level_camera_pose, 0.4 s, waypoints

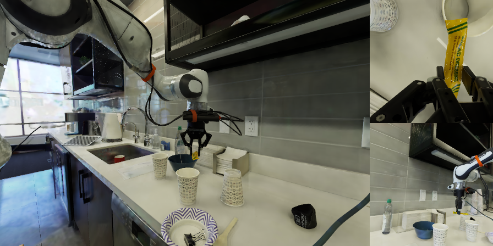R 43 182 635, -5 100 0, -100 -5 -1, 25. Camera 346, 0 8 100, 100 0 0
R511545409495600500400495499025

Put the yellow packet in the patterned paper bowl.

R506548369499600500424500565024
